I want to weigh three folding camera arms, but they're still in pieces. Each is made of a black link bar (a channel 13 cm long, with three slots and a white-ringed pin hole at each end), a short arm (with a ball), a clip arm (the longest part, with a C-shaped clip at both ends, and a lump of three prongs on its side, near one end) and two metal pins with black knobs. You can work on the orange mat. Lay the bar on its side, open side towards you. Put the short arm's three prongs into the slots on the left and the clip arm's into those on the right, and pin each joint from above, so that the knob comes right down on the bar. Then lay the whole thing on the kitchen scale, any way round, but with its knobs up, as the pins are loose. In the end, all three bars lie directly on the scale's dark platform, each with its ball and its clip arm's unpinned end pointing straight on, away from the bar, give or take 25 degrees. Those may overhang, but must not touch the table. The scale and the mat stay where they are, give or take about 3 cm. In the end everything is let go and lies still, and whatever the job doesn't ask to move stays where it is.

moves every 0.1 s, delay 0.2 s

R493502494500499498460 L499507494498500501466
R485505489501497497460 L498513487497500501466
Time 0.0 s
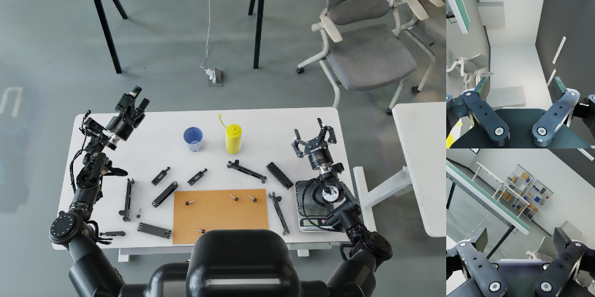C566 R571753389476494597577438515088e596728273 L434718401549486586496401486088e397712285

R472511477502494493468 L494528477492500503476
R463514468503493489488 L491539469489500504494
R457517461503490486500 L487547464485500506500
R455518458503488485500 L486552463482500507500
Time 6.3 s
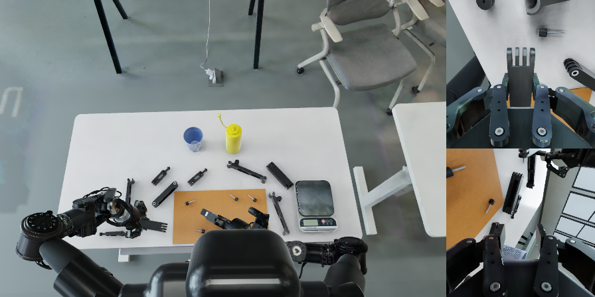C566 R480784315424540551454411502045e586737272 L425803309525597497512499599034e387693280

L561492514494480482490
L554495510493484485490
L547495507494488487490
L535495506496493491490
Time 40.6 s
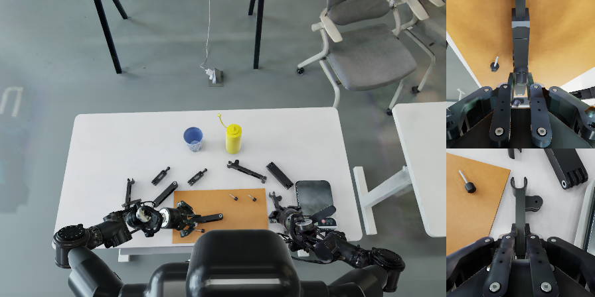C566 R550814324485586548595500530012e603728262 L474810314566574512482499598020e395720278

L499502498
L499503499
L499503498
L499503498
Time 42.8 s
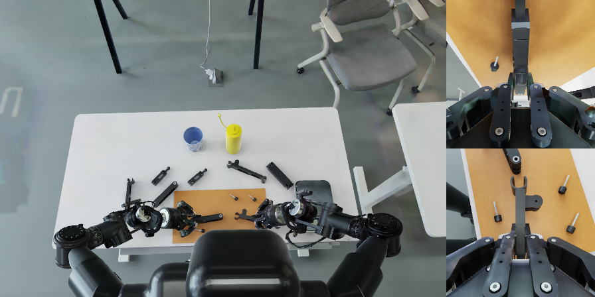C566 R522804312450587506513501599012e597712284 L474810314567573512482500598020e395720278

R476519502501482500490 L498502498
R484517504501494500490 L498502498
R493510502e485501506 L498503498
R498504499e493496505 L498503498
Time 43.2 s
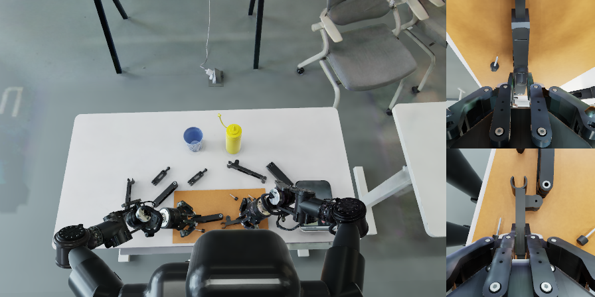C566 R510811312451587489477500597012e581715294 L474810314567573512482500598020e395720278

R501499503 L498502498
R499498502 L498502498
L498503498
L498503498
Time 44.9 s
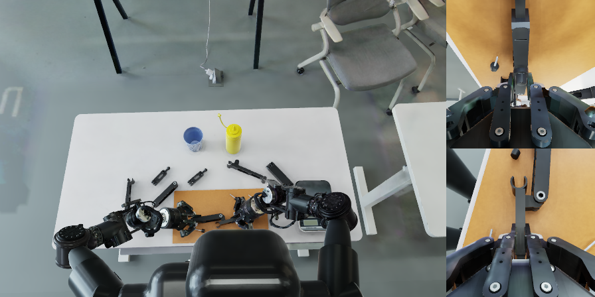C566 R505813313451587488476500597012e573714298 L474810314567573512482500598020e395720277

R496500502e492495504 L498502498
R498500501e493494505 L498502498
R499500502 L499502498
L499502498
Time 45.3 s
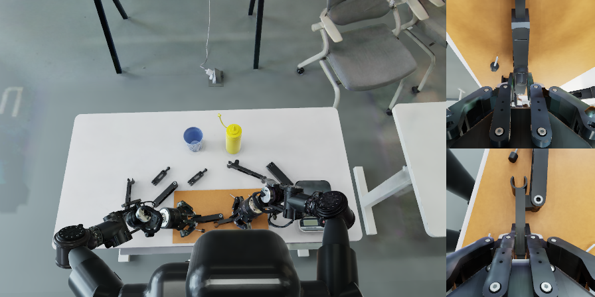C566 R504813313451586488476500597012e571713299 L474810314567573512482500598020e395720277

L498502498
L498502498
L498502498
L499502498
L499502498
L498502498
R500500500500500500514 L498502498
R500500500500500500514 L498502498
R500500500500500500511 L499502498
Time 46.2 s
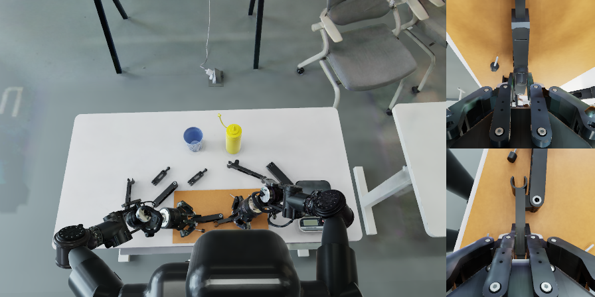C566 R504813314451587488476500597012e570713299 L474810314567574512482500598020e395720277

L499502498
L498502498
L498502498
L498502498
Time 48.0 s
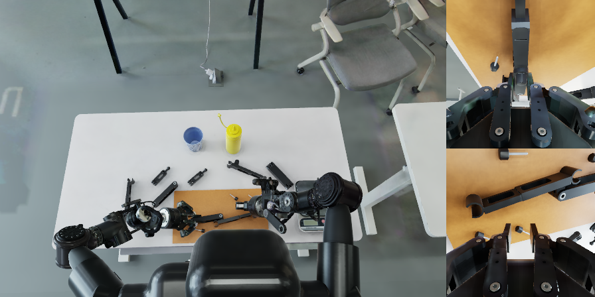C566 R514803326462589524408464485028e566690305 L474810314567574512482500598020e395720277

R502507507524467495500e497514500 L498502498
R502509507520474496500 L498502498
R501508504514481497500 L498502498
R500506503510487498500 L498502498
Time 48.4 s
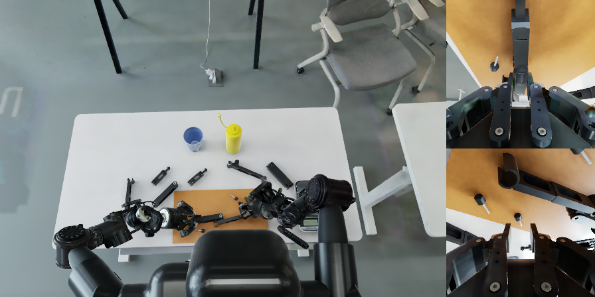C566 R515804330452580536429489431028e562693305 L474810314567574512482500598020e395720277

R500504502505493499500e509508499 L498502498
R500502499e512504499 L498502498
R502500501 L499502498
L498502498
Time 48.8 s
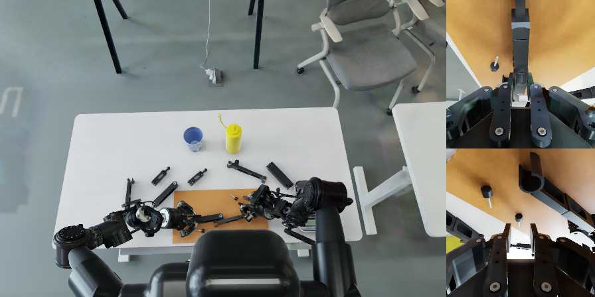C566 R514806331448577537442500419028e561696305 L474810314567574512482500598020e395720277

L498502498
L499502498
L498502498
L498502498
R495509503 L499502498
R490517507499501500500 L498502498
R487519508 L498502499
R488517507e505522495 L498502498
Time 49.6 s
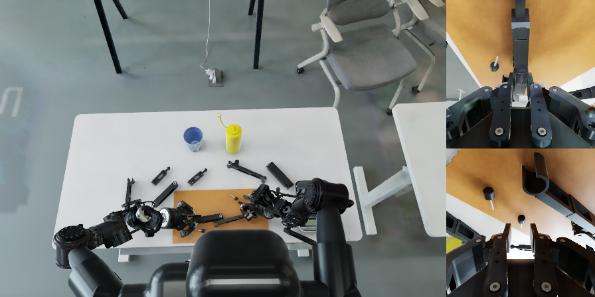C566 R514808332449577537441500419028e562699304 L474810314567574512482500598020e395720277

R491513505e509519495 L498502498
R496509505 L499502498
R498505503501501500471 L499502498
R498501500500500500471 L498502498
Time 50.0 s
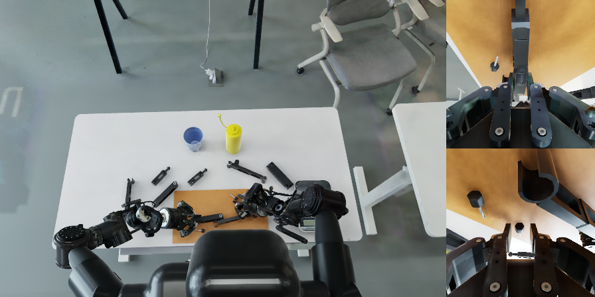C566 R510814335449577537441499419028e562706303 L474810314567574512482500598020e395720277

R499500499500500500484 L498502498
R499500500500500500488 L498502498
R499499501500500500488 L498502498
R499499500500500500488 L498502499
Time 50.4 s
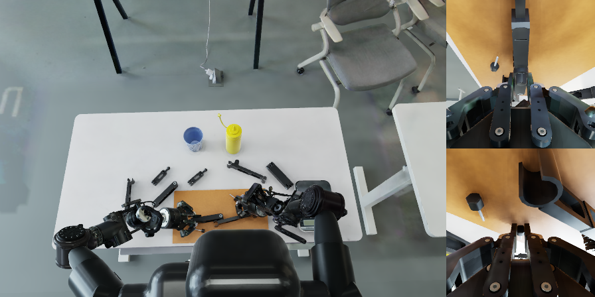C566 R509815335449577537440499420012e562707303 L474810314567574512482500598020e395720277

L499502498
L498502498
L498502498
L498502498
L498502498
L499502498
L499502499
L498502498
R500491500 L498502498
R500481500 L498502498
R499476500490512508490 L498502498
R496475497479525515490 L499502499
R495478494473534520490e538498492 L498502498
R493480492470537523490e539506488 L498502498
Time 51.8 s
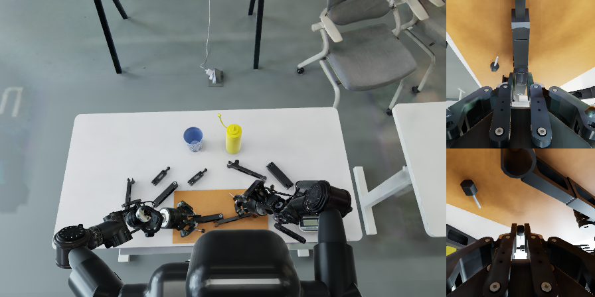C566 R508808334448578535432486428012e566702303 L474810314567574512482500598020e395720277

R494485489468539523490 L499502498
R494487489468539523490 L498502498
R493489488468538523490 L498502498
R494490488468538523490 L498502499
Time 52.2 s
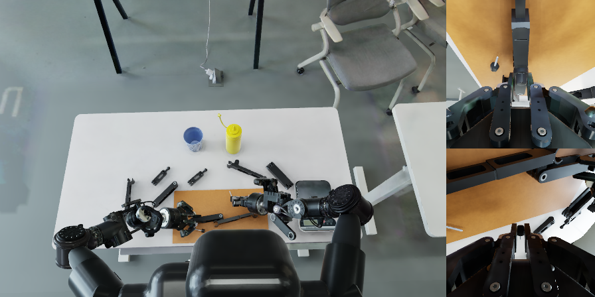C566 R505801332442575532419445480012e578703300 L474810314567574512482500598020e395720277

R493491488467538524490 L498502499
R494492488468538523490 L498502498
R493493487468539523490 L498502498
R491493485468539523490 L499502498
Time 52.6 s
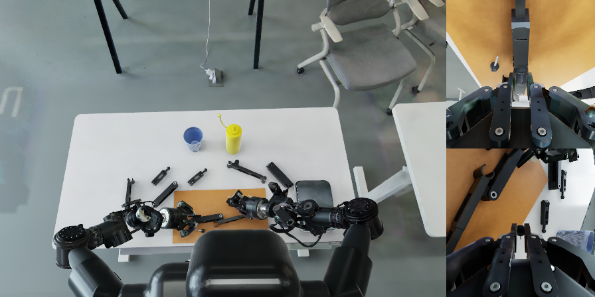C566 R501795327434568533458431559012e589712292 L474810314567574512482500598020e395720277

R490497483468538523490 L499502498
R489499482468537523490 L498502498
R490506483471533520490 L498502498
R490511484476528517490 L498502498
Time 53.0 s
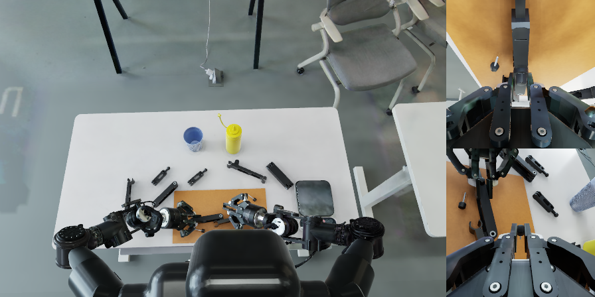C566 R497792321433562541523465591012e593723281 L474810314567574512482500598020e395720277

R494516489485517510490 L498502499
R497517494493508505490 L498502499
R501511499497504502490 L498502498
R501504499 L498502498
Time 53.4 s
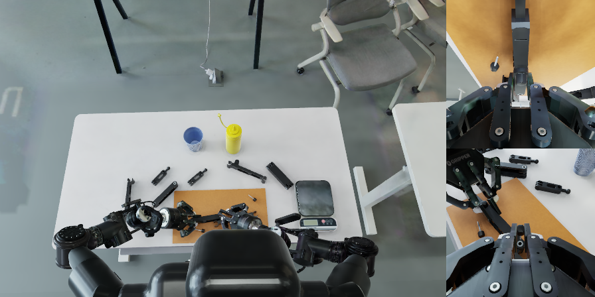C566 R493796316435561545556498583012e591734271 L474810314567574512482500598020e395720277

L498502498
L498502499
L498502499
L498502498
L498502498
L498502499
R501502499 L498502499
R501503499 L498502498
R501504499 L498502498
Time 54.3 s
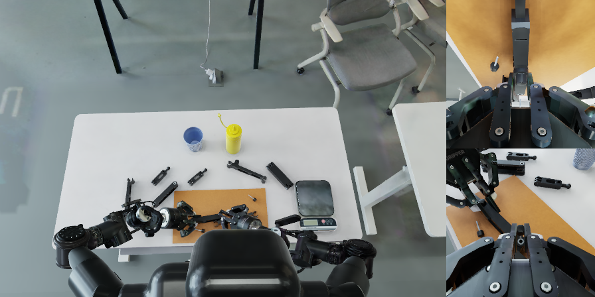C566 R494798316435561545558500582012e590735270 L474810314567574512482500598020e395720277

R500503499 L498502499
R500503499 L498502499
R500503499 L498502498
R500502499 L498502498
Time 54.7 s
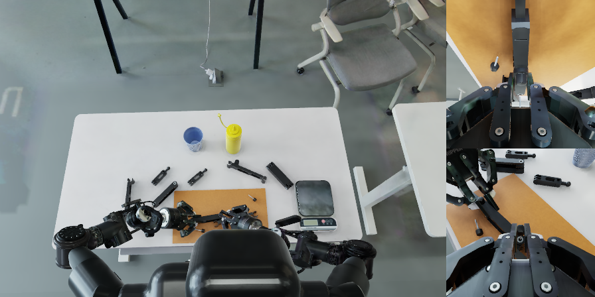C566 R494799316435561546558500581012e590735269 L474810314567574512482500598020e395720277

L498502499
L498502499
L498502498
L498502498
L498502499
L498502499
L498502498
R499500500 L498502498
L498502499
R499501500 L498502499
R500502500 L498502498
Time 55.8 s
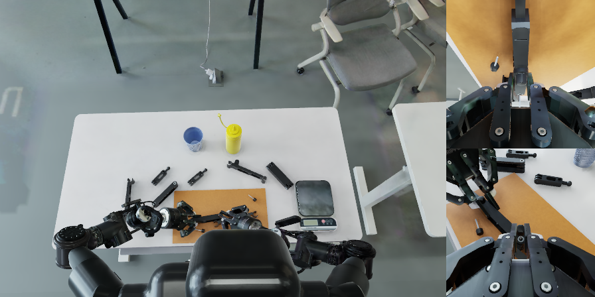C566 R494799316435561545558500582012e590736269 L474810314567574512482500598020e395720277

R500502500 L498502498
R500503500 L498502499
R500503500 L498502499
R500503500 L498502498
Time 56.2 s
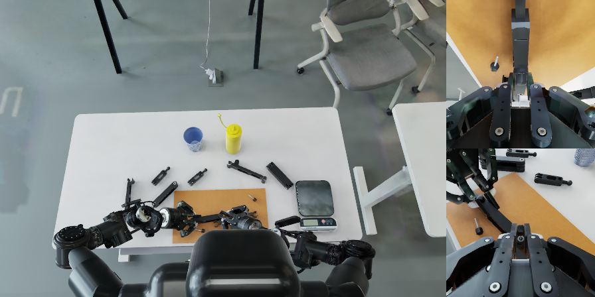C566 R494800316435561545558500582012e589736269 L474810314567574512482500598020e395720277

R500502500 L498502498
R499502500 L498502499
R499503500 L498502499
R500503500 L498502498
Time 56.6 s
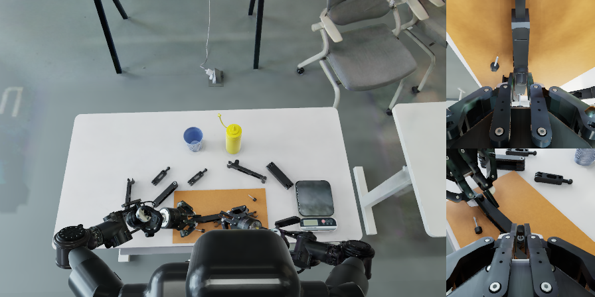C566 R494801316435561545558500582012e589736269 L474810314567574512482500598020e395720277

R500504500 L498502498
R500504500 L498502499
R499504499 L498502499
R499504500 L498502498
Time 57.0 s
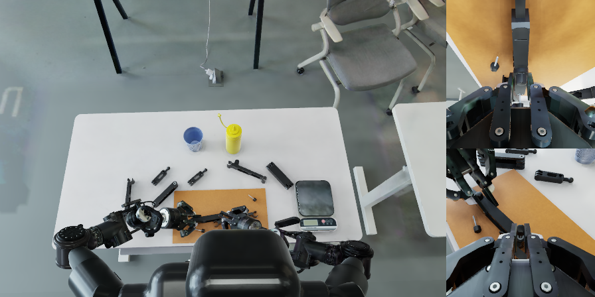C566 R494802316435561545558500582012e589736269 L474810314567574512483500598020e395720277

R500505500 L498502498
R500505500 L498502499
R500505499 L498502499
R499505500 L498502498
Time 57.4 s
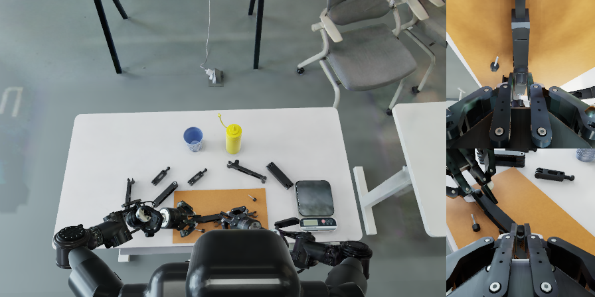C566 R494804316435561545558500582012e588737269 L474810314567573512483500598020e395720277

R500505500 L498502498
R500505500 L498502499
R500503500 L498502499
L498502498
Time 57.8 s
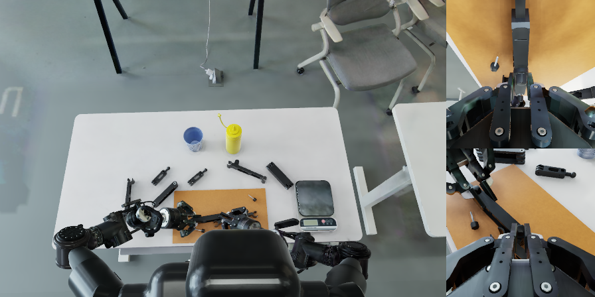C566 R494806316435561545558500582012e587738269 L474810314567573512483500598020e395720277

L498502498
L498502499
L498502499
L498502498
L498502498
L498502499
R500500500500500500514 L498502499500500501514
R500500500500500500510 L498502498500500501514
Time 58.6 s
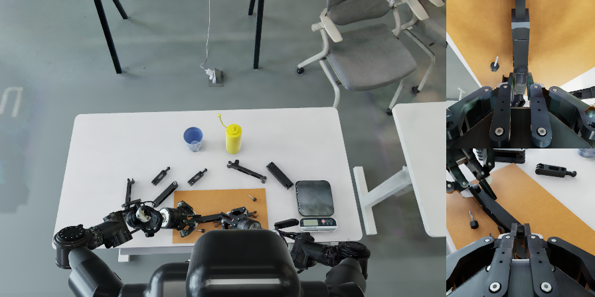C566 R494807316435561545558500582012e587738269 L474810314567573512483500598020e395721277

R500500500500500500507 L499501499500500500510
hold
hold
hold
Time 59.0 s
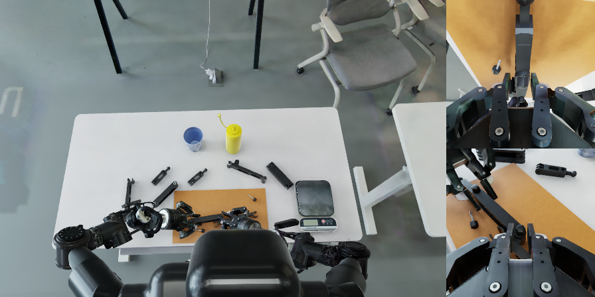C566 R494807316435561545558500582021e587738269 L473811313566574512483500598032e395720277

hold
R503492498 L494492499
R506483495 L487485498
R517478497511490493516 L471474502500494499511
R525476500522479486516 L459467505499489497511
R531477503531473482510 L444475509500481496508
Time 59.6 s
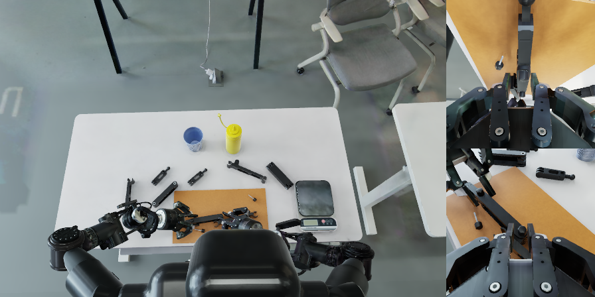C566 R495802315435561545555497583024e590735269 L470806313567573512482500598034e391717275

R532478505535470481500 L436484512500475495500
R531481503537469481500 L433498515501472496500
R529481505538469482500 L435508519502471497500
R524483504538469483500 L447518519502476499500
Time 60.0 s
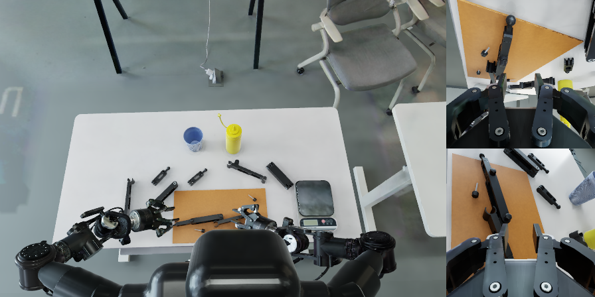C566 R507793315431557545512448584036e600722274 L449797318566568532454503589043e381708264

R520483506538469485500 L459523520502482500500
R501495505538468486500 L477520517502489500500
R484505505538468486500 L488517512502493500500
R475509503537467487500 L496508507501497500500
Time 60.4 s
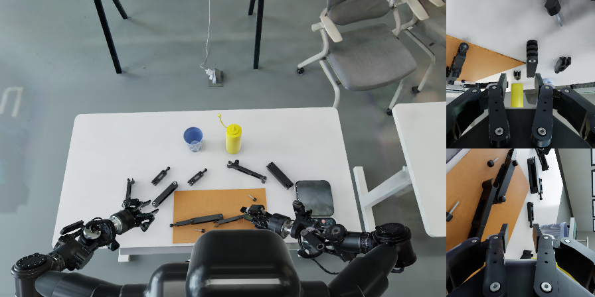C566 R514787315422549540465414537036e604711277 L429803326554565554429501571043e380710258

R475509503537466488500 L499503502
R474509503536465488500
R474509503535464488500
R474509503534463488500e467498523
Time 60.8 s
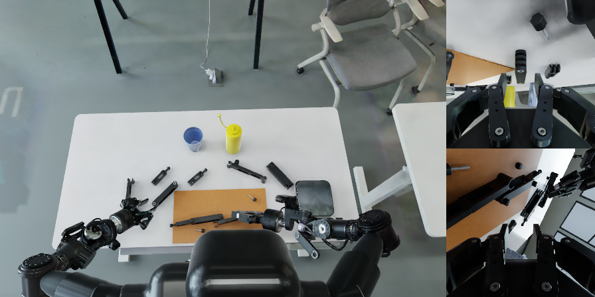C566 R505791315415547524447422466036e595712286 L426806329552564557426500568043e382713258

R473509503533463488500e464495523
R472510503530464487500
R470511502529463486500
R472509502525468487500
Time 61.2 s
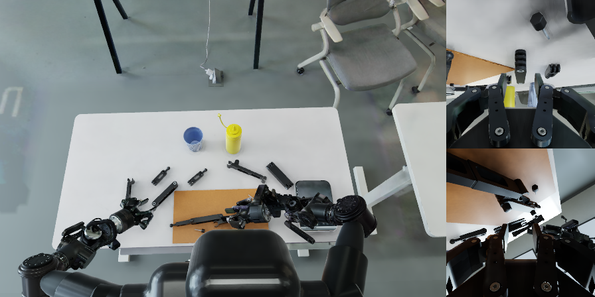C566 R495797315417556502471461413036e581711296 L427806329552564557426500568043e382713259

R475509502520473489500
R481507501514481492500
R486505501510487494500
R493502501505494497500
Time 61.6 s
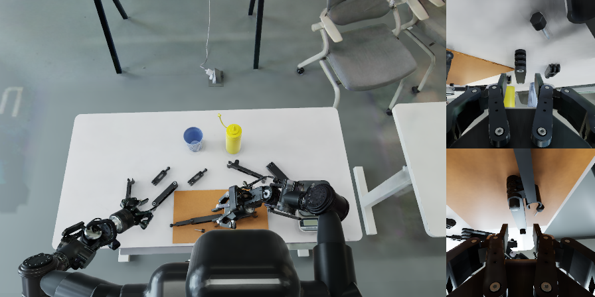C566 R485801315430571490508494401036e564707302 L427806329552564557426500568043e382713259

R497499501e500503499
Re504503499
hold
hold
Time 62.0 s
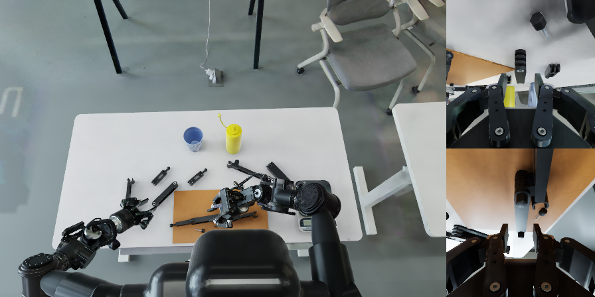C566 R483802315434575489516500401036e559707303 L427806329552564557426500568043e382713259

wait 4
R492507499
R486515497
R484518495
R485517496
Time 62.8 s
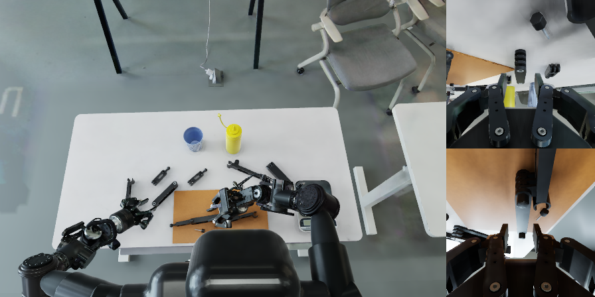C566 R481804315434575490516500401036e558709302 L427806329552564557426500568043e382713259

R488512497
R491508497e495515493
R495504498499500500472e500510495
R498502499499501501472
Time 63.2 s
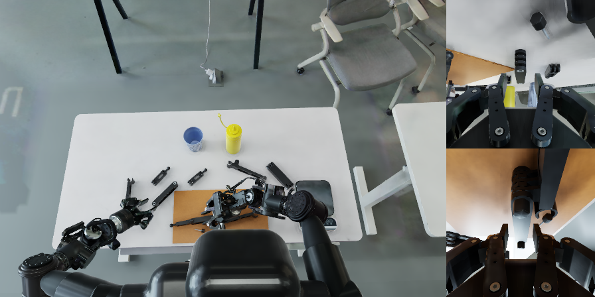C566 R476810314434575489516500401036e553715300 L427806329552564557426500568043e382713259

R500501500500500500482
R500501500500500500489
R500501500500500500489
R500501500500500500489
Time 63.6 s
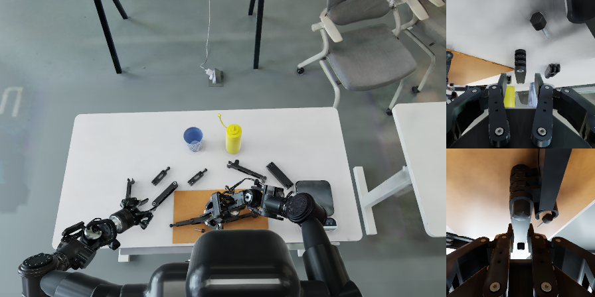C566 R475810314434574489516499401020e553717299 L427806329552564557426500568043e382713259

hold
R500502500
hold
hold
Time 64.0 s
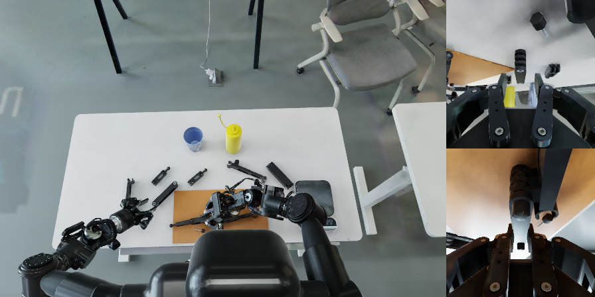C566 R475810314434574489516499401020e553717299 L427806329552564557426500568043e382713259

hold
hold
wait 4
R501492499
R501482499
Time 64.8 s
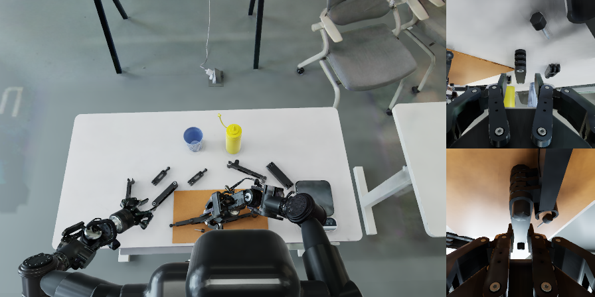C566 R475810314434574489516499401020e553716299 L427806329552564557426500568043e382713259

R513471505501505500490
R527466510501510500490
R541471510500513500490
R547478512500515500490e552479495
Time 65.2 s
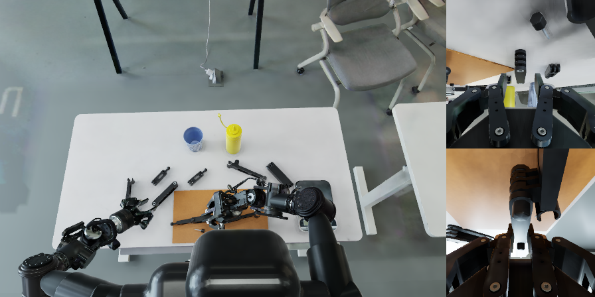C566 R478803314434574492511499401020e560710301 L427806329552564557426500568043e382713259

R550484512500517500490e551485489
R550487511500519500490
R551490510500520500490
R551492510500520500490
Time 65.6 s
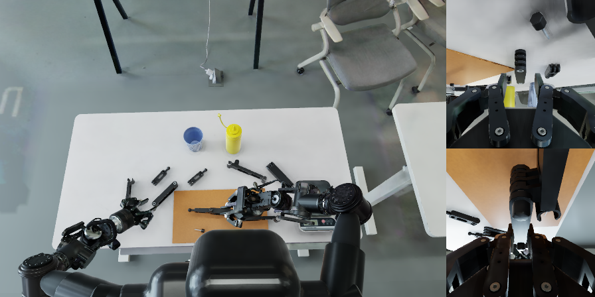C566 R494795318433574505492500400020e578702300 L427806329552564557426500568043e382713259

R551493509499521500490
R551493509499521500490
R550494509500521500490
R550496509500522500490
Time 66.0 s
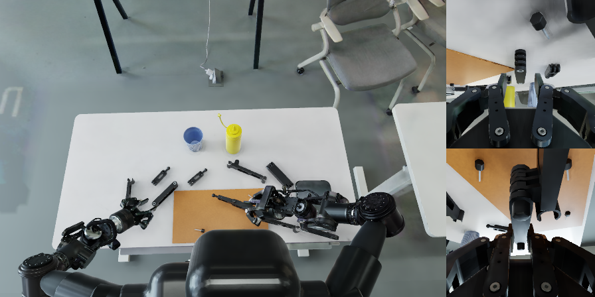C566 R518791323439574526460500408020e595696292 L427806329552564557426500568043e382713259

R550497509500522500490
R551497509500522500490
R551498509500522500490
R551499508500522500490
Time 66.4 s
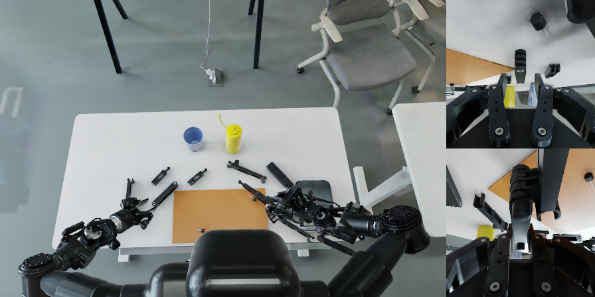C566 R538789327450574544434500425020e605693282 L427806329552564557426500568043e382713259

R551499509500522500490
R550499509500521500490
R550500509500520500490
R552502510500520500490
